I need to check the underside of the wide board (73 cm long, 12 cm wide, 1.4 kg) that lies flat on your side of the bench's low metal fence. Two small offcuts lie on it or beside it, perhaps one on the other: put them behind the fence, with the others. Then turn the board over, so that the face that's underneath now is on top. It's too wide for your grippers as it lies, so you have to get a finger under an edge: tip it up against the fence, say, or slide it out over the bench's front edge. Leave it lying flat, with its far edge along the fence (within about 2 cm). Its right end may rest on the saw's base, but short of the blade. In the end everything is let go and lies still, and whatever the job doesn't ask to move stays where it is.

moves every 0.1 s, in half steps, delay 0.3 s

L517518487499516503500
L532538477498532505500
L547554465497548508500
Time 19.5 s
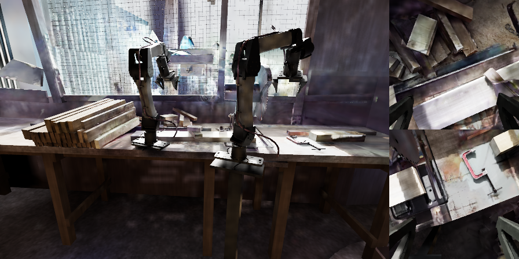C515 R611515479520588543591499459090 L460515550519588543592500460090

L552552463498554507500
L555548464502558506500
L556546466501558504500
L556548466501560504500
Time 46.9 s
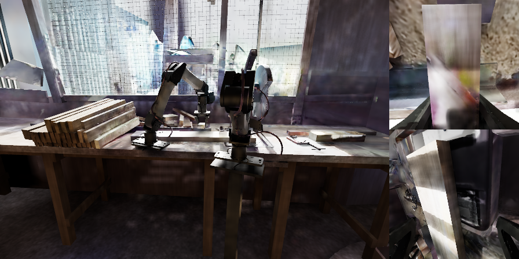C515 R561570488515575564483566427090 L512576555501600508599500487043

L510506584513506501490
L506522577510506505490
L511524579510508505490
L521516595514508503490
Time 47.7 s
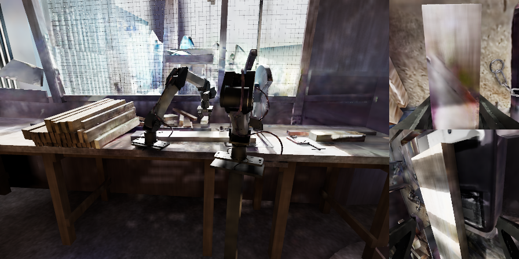C515 R562569489517574565482567428090 L519571575506598520598498480043

L501546536506502504490
L501544536507502502490
L500540534507500502490
L498532535507500502490
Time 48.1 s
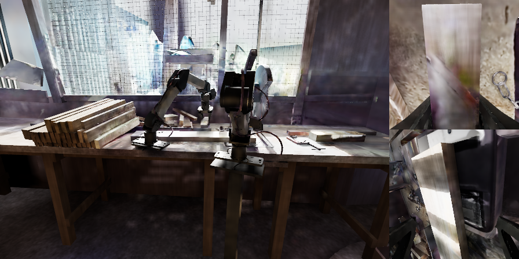C515 R562569489517574565482567428090 L520574579506598521598498478043

L496534529505500502490
L495538526
L495540526
L494538524
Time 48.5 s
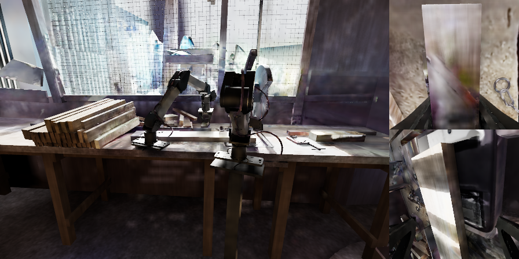C515 R562569489517574565482567428090 L521576581507597521597498477043

L493536522
L493532522
L493528522
L493528522
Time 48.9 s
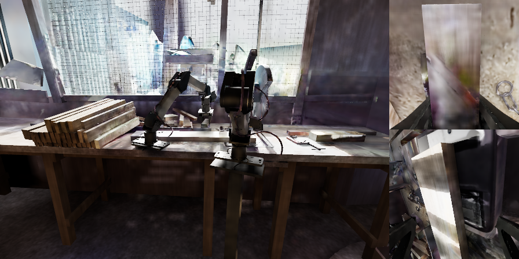C515 R562569489517574565482567428090 L521578581507597522597498477043

L494524517
L494516513
L496514512
L496514512
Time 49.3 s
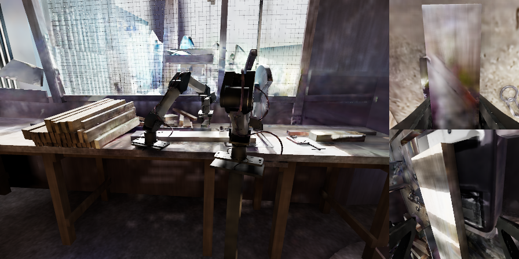C515 R562569489517574565482567428090 L521580582506597522597499477043

L496512512503498501534
L496512512503498501534
L496504512503498501530
L498484501
L508432486499508498500
L512390476498514494500
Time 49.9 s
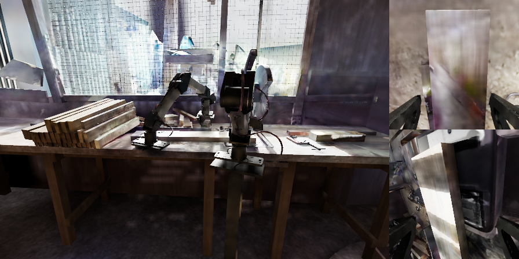C515 R562569489517574565482567428090 L520582584505597523598500478074

L513384456496528491500
L515392437492540486500
L514412420489548483500
L518434412487552482500
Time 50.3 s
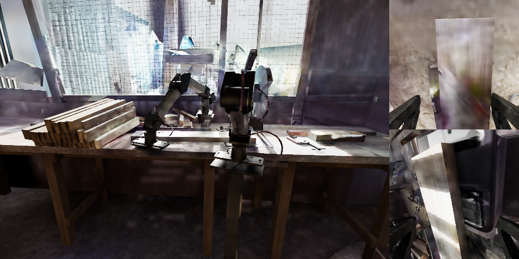C515 R562569489517574565482567428090 L519579585505597523597501475075

L520454411487554482500
L526462415488556479500
L529458418491558476500
L533452419492558473500
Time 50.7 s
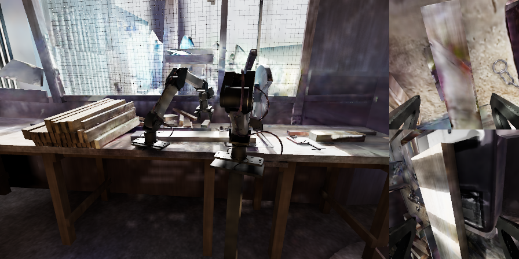C515 R562569489517574565482567428090 L518571577512598518590497457075

L535448418491558471500
L537448417491558471500
L538450415491558471500
L535452412489560472500
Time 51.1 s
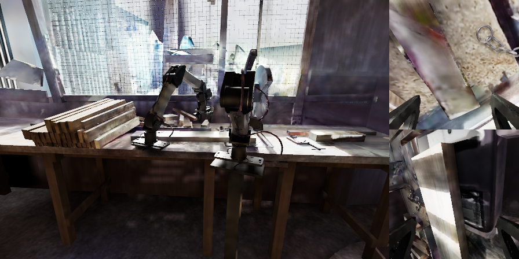C515 R562569489517574565482567428090 L518573567519598507577489437075

L535454412489560472500
L535454412487558473500
L535460412486558473500
L535462412486558473500
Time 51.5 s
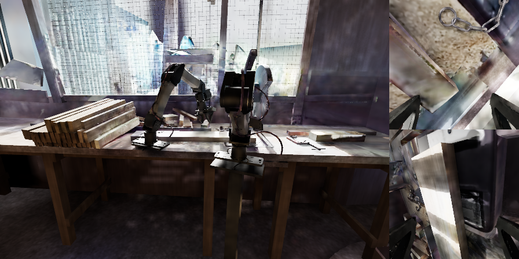C515 R562569489517574565482567428090 L520572559527596496558481421075

L538470419484556476500
L538478426483552479500
L538484436483544483500
L538486447484536485500
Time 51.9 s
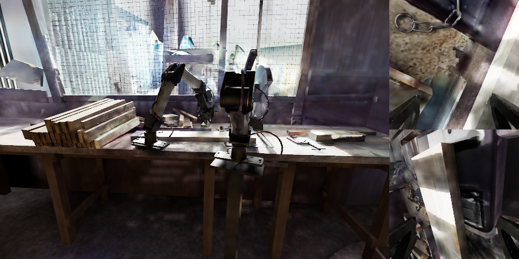C515 R562569489517574565482567428090 L523572552533593486534475409075

L534484453484530487500
L530480454486526486500
L530480456486524486500
L530480454484522487500
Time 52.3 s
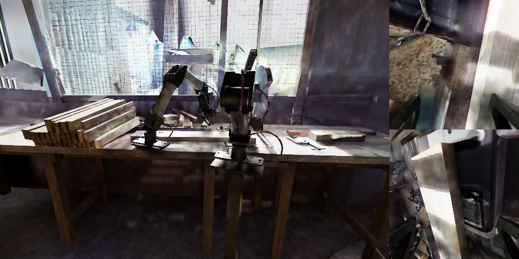C515 R562569489517574565482567428090 L527573548534591477515471406075

L530480456485522489500
L525478458485518489500
L519474461486512490500
L516470462486508492500
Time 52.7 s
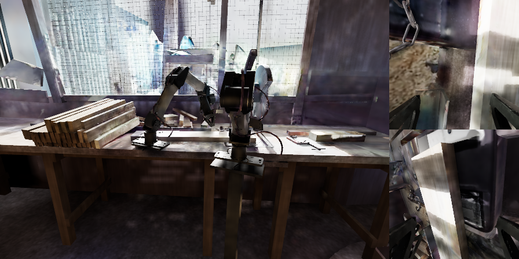C515 R562569489517574565482567428090 L529575547534590473505469405075

L516470462486506492500
L516470464486506492500
L516472464486504492500
L514474469489504493500
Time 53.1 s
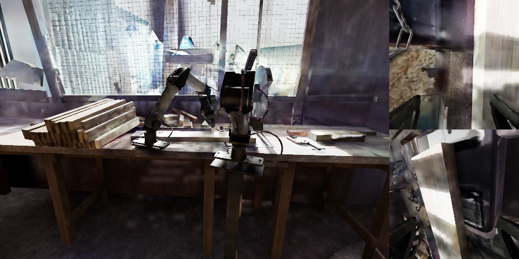C515 R562569489517574565482567428090 L530576546533590471500469405075

L509480477492502495500
L505484490
L502486499
L501488504
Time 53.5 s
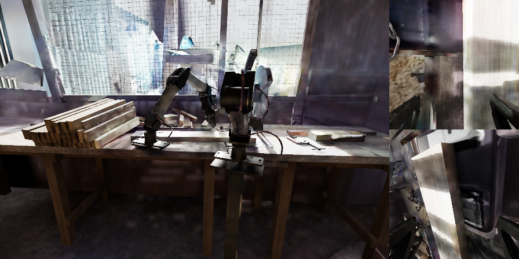C515 R562569489517574565482567428090 L532574542534587466498464407075

L501492504
L500494504
L500494504
L500494504
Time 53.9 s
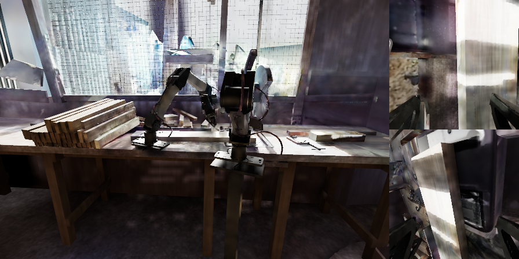C515 R562569489517574565482567428090 L532573541535586463497462408075

L500494504
L500494504
L501496504
L501498502
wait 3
R499510503 L506510500501500502460
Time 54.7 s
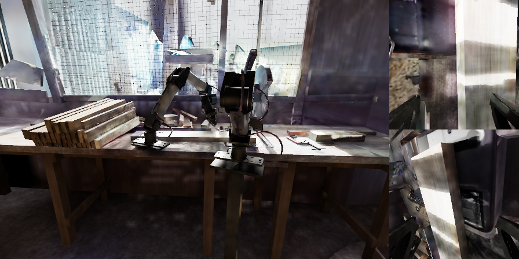C515 R562569489517574565482567428090 L532572541536586464497463407075

R500522504 L513518499501500502460
R500532506 L518528497501500502460
R502532512 L526540495501500502464
R503526520 L529550493499500503473
R505522524507500497500 L529560491498498505495
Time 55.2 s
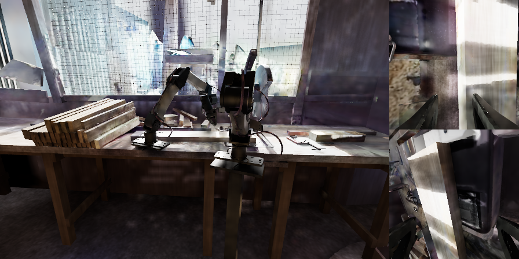C515 R562571489516575564482566427090 L533572542536586465497463407032

R507520525507500497500 L525566493496498506500
R505518526509500496500 L523566493496498506500
R505516526509500496500 L519560495496498506500
R505514526511502496500 L515556494496498506500
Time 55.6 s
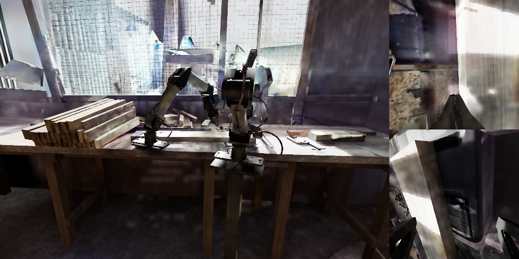C515 R562579489516577562481564425090 L537574541538586466495465406000

R505508526511500496500 L511550485497498508500
R505506524511502496500 L508546476497500508500
R507500523511502496500 L502542461493500509500
R505498519509502496500 L492542450489502511500
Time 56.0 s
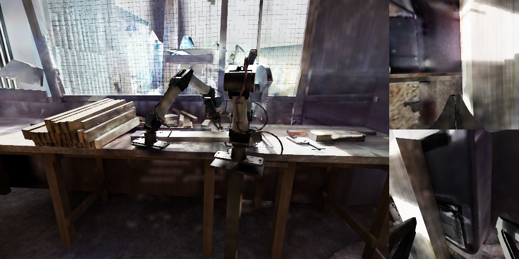C515 R562584490515578561481563425090 L540578540538586466496465406000

R505494518509502496500 L487536443483502513500
R502494512507502497500 L488524440480504510500
R502494510506502498500 L492512434478506509500
R501494508 L488508417474508510500
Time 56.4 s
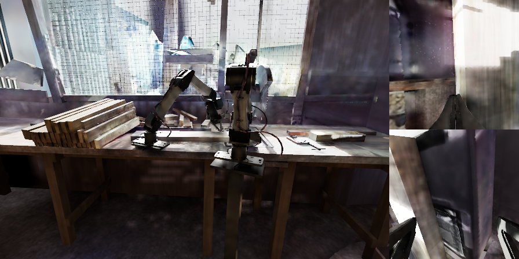C515 R562586491515577562482564426090 L541581536536586464495463407000

R502496506 L487508398468510510500
R502496506 L485506382464514512500
R502498506 L483506372462514512500
L479504371460514513500
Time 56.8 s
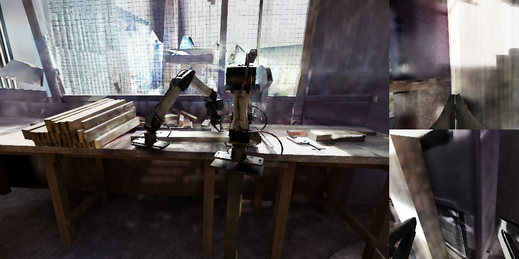C515 R562586492516576564482565427090 L541582534535586463495462407000

L476504374464514513500
L475502383466512513500
L472504399471510513500
L472504408473508514500
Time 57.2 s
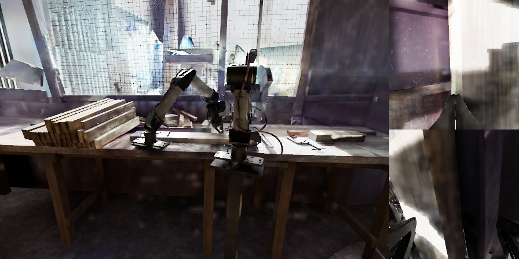C515 R563586492516575564482566427090 L541582524532584456490457410000

L473506418475506514500
L472508421475506514500
L471508423476506516500
L473510429476506516500
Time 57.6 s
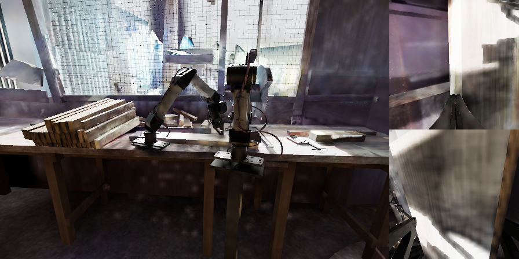C515 R563585492517575564482567428090 L541582516530582452486454412000

L470510428474506516500
R501496502 L469512424473506519500
R501496504 L468514420473506519500
R501496504 L466516421473506519500
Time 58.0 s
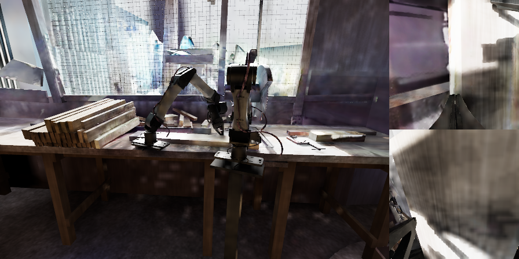C515 R563586492517575564481566427090 L540582514530582451485453413000

R500494506 L466518423473506519500
R500492506 L465516425473506519500
R502492506 L465516425471506520500
R502492506 L467516425471506520500
R502494506 L465516425471506520500
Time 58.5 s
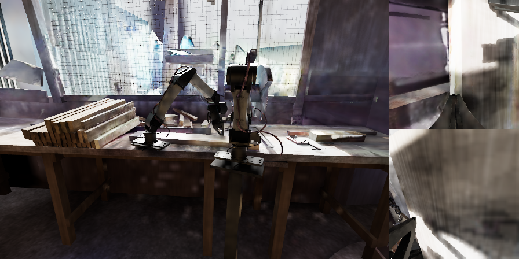C515 R562586491517576563481565427090 L540582513530582451485454413000

R500494506 L467516425471506520500
R500494506 L465516425471506520500
R502494506 L465516425472506521500
R502494506 L465516425471506520500
R500494506 L465516425471506520500
R500494506 L465516425471506520500
R502494506 L465516425471506520500
R502494506 L467516425471506520500
R502494506 L465516425471506520500
R502494506 L465516425471506520500
R502494506 L467516425471506520500
R501494504 L465516425471506520500
R501494504 L465516425471506520500
R501494504 L465516425471506520500
R502494506 L466514427472506521500
R502494506 L467514429472506521500
R502494506 L467514429472506521500
R502496506 L467514429472506521500
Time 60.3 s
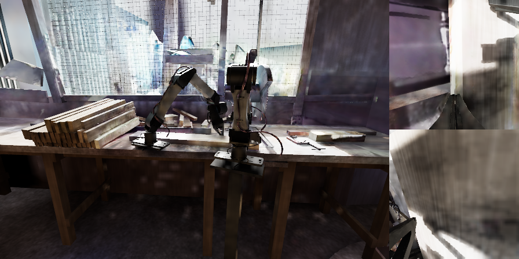C515 R562586491516576563482565426090 L540582513530582451484454413000

R502496506 L467514429472506521500
R502496506 L467514429472506521500
R502496506 L467514429472506521500
R506482517510500498500 L470520437477504517500
R513470527518500495500 L475524445482504515500
R515456539525500493500 L477524451484504515500
R518444549531500491500 L479522455486504514500
R521432554534500489500 L478520459486502514500
R523420562538500488500 L479520463488502513500
R524410564540500487500 L480520465488502513500
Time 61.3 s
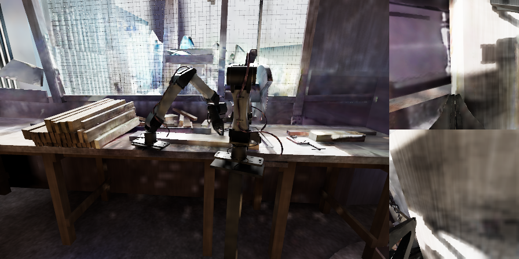C515 R562586491516576563482565426090 L541583513531582451484454413000

R522398564540500487500 L482518468490502512500
R522390564538500488500 L482518470488502513500
R522384562536500488500 L480516471488502513500
R521384561532500490500 L480516469486502514500
